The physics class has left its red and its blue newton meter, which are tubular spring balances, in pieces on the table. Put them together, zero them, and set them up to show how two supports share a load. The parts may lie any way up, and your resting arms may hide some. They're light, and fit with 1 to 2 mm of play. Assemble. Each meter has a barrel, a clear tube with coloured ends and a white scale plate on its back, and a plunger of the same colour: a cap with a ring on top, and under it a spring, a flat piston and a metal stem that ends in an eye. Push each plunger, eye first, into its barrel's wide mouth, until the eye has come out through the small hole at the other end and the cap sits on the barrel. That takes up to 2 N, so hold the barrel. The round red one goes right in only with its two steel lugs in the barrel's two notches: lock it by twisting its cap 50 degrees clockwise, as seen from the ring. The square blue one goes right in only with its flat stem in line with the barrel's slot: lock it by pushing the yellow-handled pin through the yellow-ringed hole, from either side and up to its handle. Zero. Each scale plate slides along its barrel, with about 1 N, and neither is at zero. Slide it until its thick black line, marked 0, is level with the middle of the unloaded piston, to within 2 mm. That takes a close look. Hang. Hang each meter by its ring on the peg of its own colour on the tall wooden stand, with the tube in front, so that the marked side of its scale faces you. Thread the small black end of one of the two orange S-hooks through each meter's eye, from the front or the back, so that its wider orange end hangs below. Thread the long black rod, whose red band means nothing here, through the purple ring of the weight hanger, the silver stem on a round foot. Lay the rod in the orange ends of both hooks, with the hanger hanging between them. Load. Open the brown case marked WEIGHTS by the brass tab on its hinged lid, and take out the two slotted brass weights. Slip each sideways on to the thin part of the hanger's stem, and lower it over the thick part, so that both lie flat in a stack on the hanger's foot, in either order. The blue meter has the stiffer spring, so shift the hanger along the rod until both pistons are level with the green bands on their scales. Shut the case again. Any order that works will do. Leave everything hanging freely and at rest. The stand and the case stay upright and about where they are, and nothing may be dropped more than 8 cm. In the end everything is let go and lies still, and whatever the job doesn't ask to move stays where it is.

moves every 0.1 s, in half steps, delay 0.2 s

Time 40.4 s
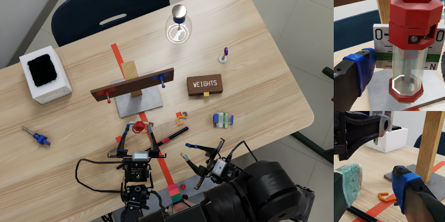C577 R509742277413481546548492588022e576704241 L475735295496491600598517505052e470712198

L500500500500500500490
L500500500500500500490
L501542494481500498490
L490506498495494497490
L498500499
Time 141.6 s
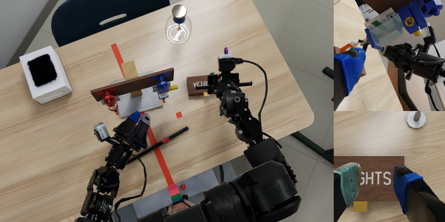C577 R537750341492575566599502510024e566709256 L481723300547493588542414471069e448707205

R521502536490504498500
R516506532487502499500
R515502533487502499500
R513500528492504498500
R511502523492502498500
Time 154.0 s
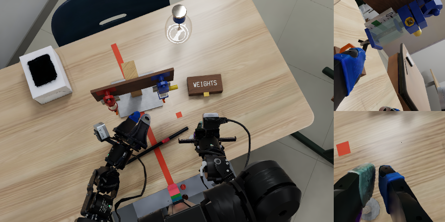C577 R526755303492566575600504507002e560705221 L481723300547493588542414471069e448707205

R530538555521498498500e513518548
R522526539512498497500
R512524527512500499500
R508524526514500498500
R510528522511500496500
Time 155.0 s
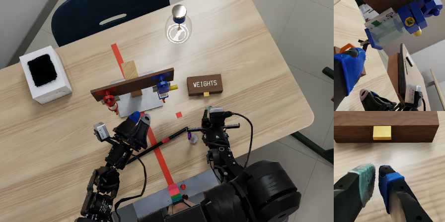C577 R531767316490548587599501511002e559710233 L481723300547493588542414471069e448707205

R501510512506500501500
R501508512
R503504508
R501500507
R499496506
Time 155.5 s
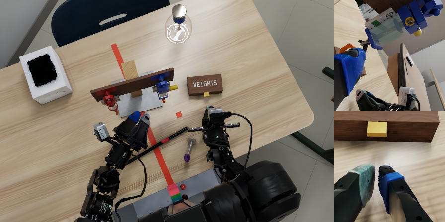C577 R532770318490545589599499512002e559711236 L481723300547493588542414471069e448707205

R500496504
R500496504
R500498504
R500498504
R500498504
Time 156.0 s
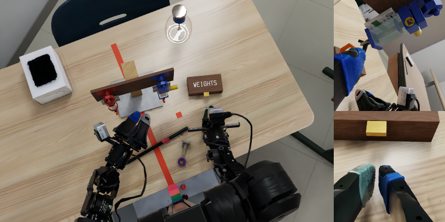C577 R532770318490545589599499512002e559712236 L481723300547493588542414471069e448707205

hold
hold
R498510514
R493522530
R493522539
R493518539
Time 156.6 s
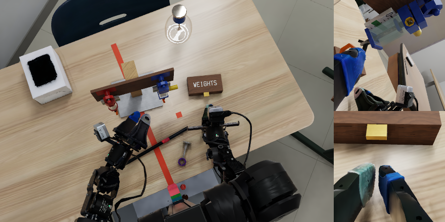C577 R532771320489544589599500512002e558712238 L481723300547493588542414471069e448707205

R500502529499502497500
R504486520
R504472511486500496500
R502464510476500495500
R500458513471500496500
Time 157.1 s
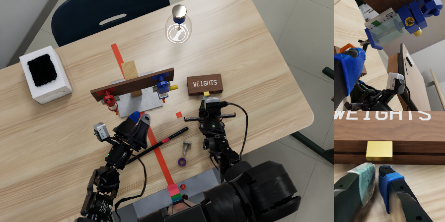C577 R530773327490547588599501511002e555713245 L481723300547493588542414471069e448707205

R495460515469498497500e537492526
R492464516467498496500e530492540
R492462523467496496500
R491464524466498498500
R494468523465498495500
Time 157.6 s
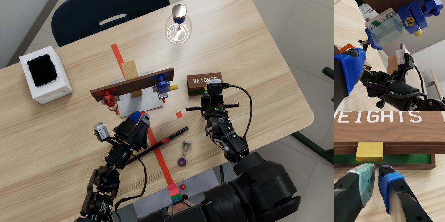C577 R531767329493572569600500510002e562712249 L481723300547493588542414471069e448707205

R495472524465498495500
R496474527464498497500
R498480528463500494500e469484572
R498484528463500494500e463478575
R499488526467500496500
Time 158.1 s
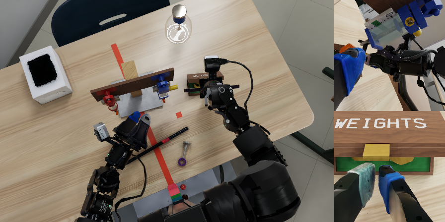C577 R530760335496592538599500511002e560708267 L481723300547493588542414471069e448707205

R500490524469500495500
R500494520480500495500
R498496519490500498500
R499500511494500499500
R500500509
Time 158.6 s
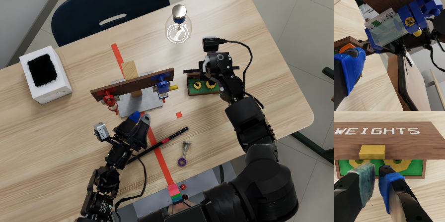C577 R529757341498598520600500510002e553703280 L481723300547493588542414471069e448707205

R497500512
R497500512
R497500512
R499500506
hold
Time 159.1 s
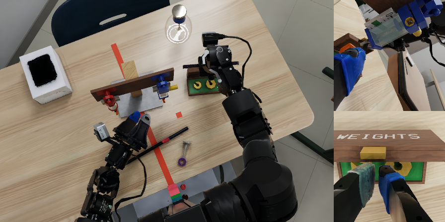C577 R529757344498598517600501509002e551700284 L481723300547493588542414471069e448707205

hold
hold
R504482482
R506460468
R505472445503486499500
R505492432505474498500
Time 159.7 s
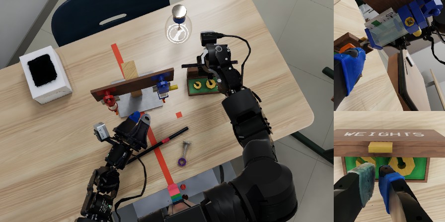C577 R528755343497598517599501511002e552701283 L481723300547493588542414471069e448707205

R504506438501478498500
R503506442501476498523e552502469
R501506435503470497523e560496466
R506510439504474495513
R500512434503474497500
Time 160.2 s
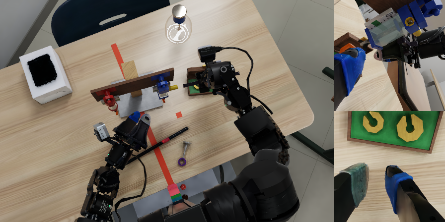C577 R528752329494598519596501528018e562704274 L481723300547493588542414471069e448707205

R497508430505470498500
R499510436501474498500
R498510437503472497500e543482478
R498508433505466498500e548476478
R500510438502474496500
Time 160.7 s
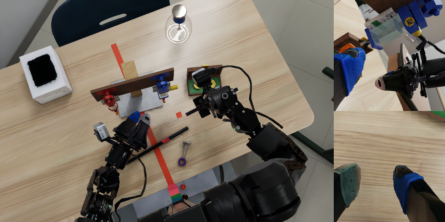C577 R527754314491597522587498549024e572704265 L481723300547493588542414471069e448707205

R495510443502474496500
R489510442505464498500
R484514433502458496500
R482514439502460496500
R480510449505460498500
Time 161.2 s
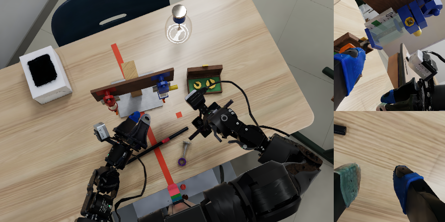C577 R525757301486596523571493570024e579700261 L481723300547493588542414471069e448707205

R479512451503460497500
R489508466501476498500
R488508473501478498500
R488508474503476497500
R486508469501474498500
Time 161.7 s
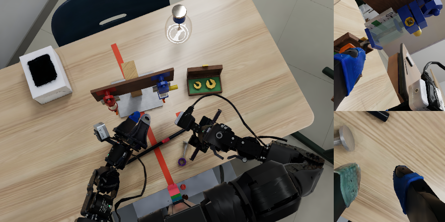C577 R521759291482596522548489587024e581699260 L481723300547493588542414471069e448707205

R491502481502486501500
R491502485502488501500
R491502485503486499500
R493504481501486498500
R492502483501486498500
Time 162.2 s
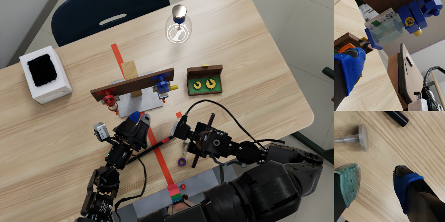C577 R518760287480596521534487593024e581699260 L481723300547493588542414471069e448707205

R491502485502486501500
R489502486502486501500
R493502490502492501500
R497500497
hold
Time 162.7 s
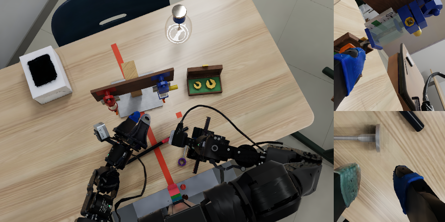C577 R517761283478596520523485596024e581700260 L481723300547493588542414471069e448707205

hold
hold
R497516503498500499500
R494530504
R495534506496502498500
R497530505
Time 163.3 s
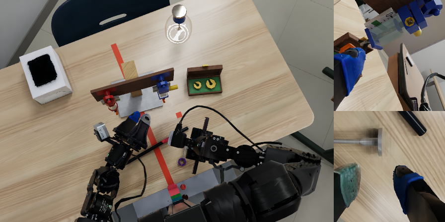C577 R516763283477595520523486596024e580700260 L481723300547493588542414471069e448707205

R495524506
R497520503
R497516503
R498512504
R498514504
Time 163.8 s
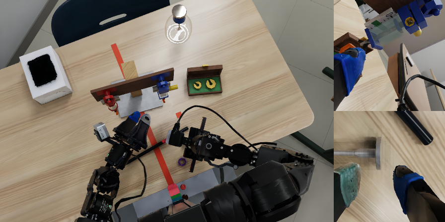C577 R515769285478596519524487596024e577703260 L481723300547493588542414471069e448707205

R496514505
R497512501
R497506501501500498476
R500502500501500498476
R500502500500500500489
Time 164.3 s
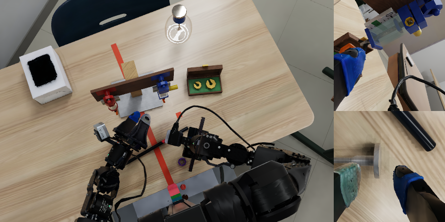C577 R515772285478596519524487596018e575704260 L481723300547493588542414471069e448707205

R502502501
hold
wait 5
R502476501 L501512483496492498460
R503452499 L501524465495486496460
R485438504498506510498 L508538444493482492467
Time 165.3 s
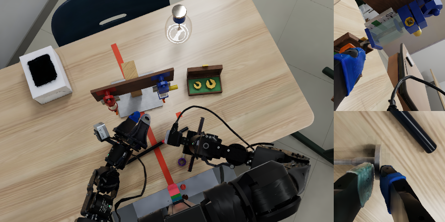C577 R514772285478596518523487596004e575704260 L481723300546493588542414471063e448707204

R473440510497512516498 L510546436491480491485
R477452511498512514498 L513538442493484492495
R475460511497514516498 L512538444493482492500
R472462509496516518498 L507540442492480490500
R472466509496514518498 L509544442491482491500
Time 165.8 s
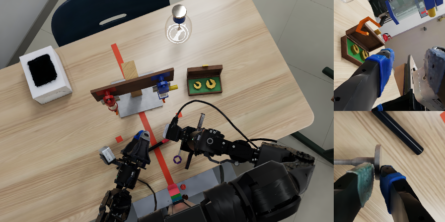C577 R511761286472594517531492595004e577702260 L482731288532496595542411482025e454706194

R471468506495514520498 L510546441490480493500
R471466506493516519498 L510542441491480491500
R471466506493514519498 L511542443491482491500
R470466508495516520498 L507526466494490495500
R471466511495516520498 L506510487
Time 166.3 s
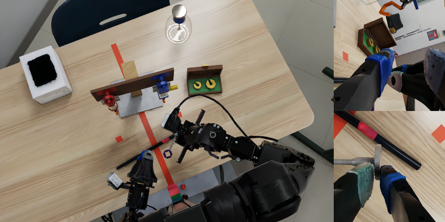C577 R505754289461591517543501590004e576703260 L483740275515499599538408494025e461704187

R471468506495514520498
R483478503497508512498 Le483500508
R485482500498506510498 Le480500511
R485482500498508510498
R485480500498508510498 L493500501
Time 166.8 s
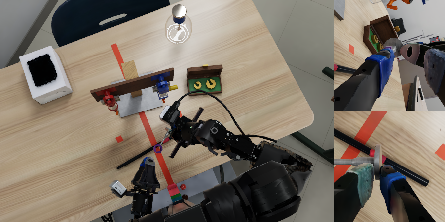C577 R499748291452586519552511585004e575704259 L485742272513501599536407496025e463704186

R485482500498506510498
R487482500498506510498
R487482500496506509498
R487484500496506509498 Le482500511
R491488500499504506498 Le482500510
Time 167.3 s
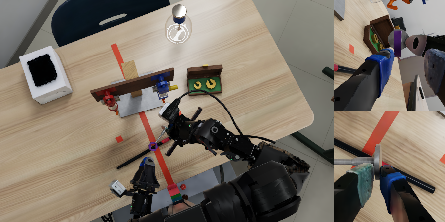C577 R497745292448583520556515581004e574705258 L484742272513501599536407496025e461704186

R496490500
R496492498
R496494498
R496494498
R498494499
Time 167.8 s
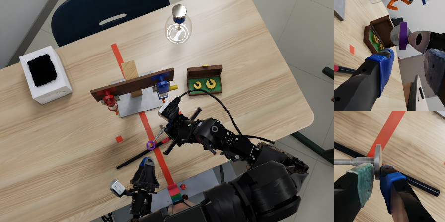C577 R496744292447582520557518580004e573705258 L484742272512501599537407496025e459704187

R498496499
hold
hold
hold
hold
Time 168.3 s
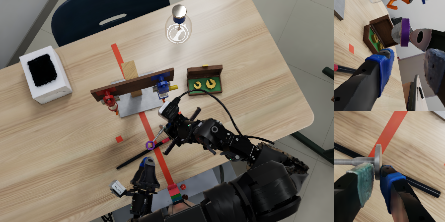C577 R495743292446582520557518580004e573706258 L484742272513501599536407496025e459704188

L501502516499500497500
L503502528
L504500526
L503498521
L505502518499500497500
L505500518
L506500516
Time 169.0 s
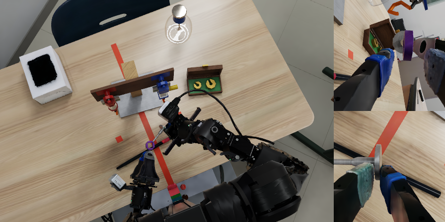C577 R495743292446582520557518580004e573706258 L483742277512501599535407497025e459706190

L506500516
L505502518
L505502513
L505500509500500500475
L505502503498500499475
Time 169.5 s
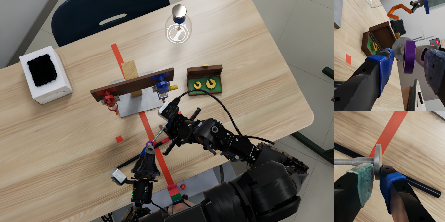C577 R495743292446582520557518580004e573706258 L484742280512501599535406497025e460707192

L504500500498502499487
L502502501498500499494
L502502501500500500494
L503502499500500500494
hold
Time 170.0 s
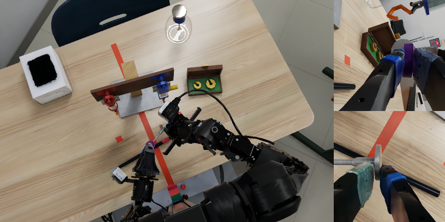C577 R495743292446582521558518580004e573706258 L484742281511501599535406497006e460707192

hold
hold
hold
R500498500500500500514
R500498500500500500514
R500500500500498500511
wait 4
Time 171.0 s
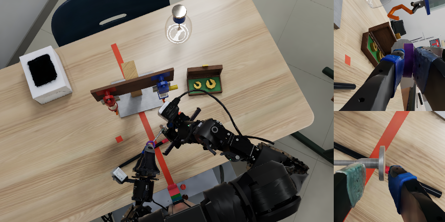C577 R495743291446582520557519580017e574705257 L484743281511501599535406497006e460708192

R515484496
R529464489
R549476509504508500500
R558500531511516501500
R541510525507512499500
R536520527505512498532 L502502501497504505494
R539528540509516500532 L504502500496508509494
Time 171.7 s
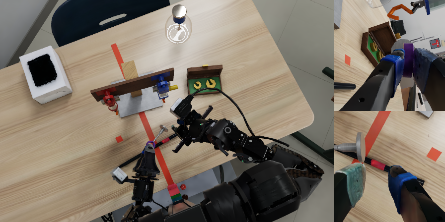C577 R505740295447580527562515577017e580701255 L484743281511501599535406497006e460707192

R550538545509518500519 L506498501497508512494
R552540546511518501500 L510500502497510516494
R552540546512518499500 L514502502496514518494
R551540543510518498500 L514502502494516517494
R550538545509518500500 L514500504495516520494
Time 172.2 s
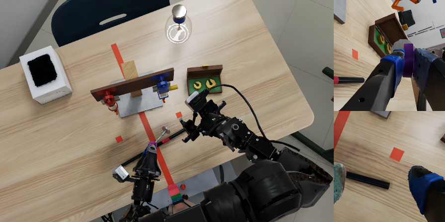C577 R513746305449576541571510569048e583699252 L486744281517507598544410499006e459707192

R551540548511518501500 L514500504494516522494
R546538543511518501500 L513500506495514520494
R547540541509518500500 L514498504496516518494
R548540544510518502500 L515500505495516520494
R546536548510520502500 L514500504495514520494
